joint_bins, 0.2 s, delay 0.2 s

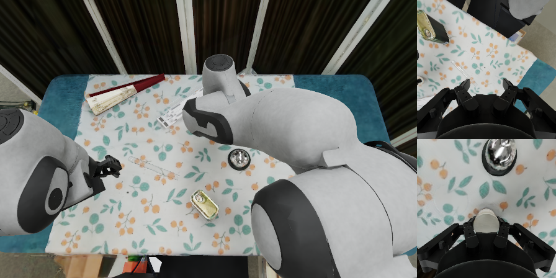R joints 10 38 9 -103 -9 140 111, 620 -46 45, 0 -1 -100, -74 68 -1, 49. L joints 10 -30 -8 -162 -6 132 110, 344 259 212, 0 0 -100, -52 86 0, 82. Camera 215 -34 818, 40 2 -92, 5 -100 0

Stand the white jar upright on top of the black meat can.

129 112 130 107 130 133 131 27 128 128 128 128 128 128 128 247
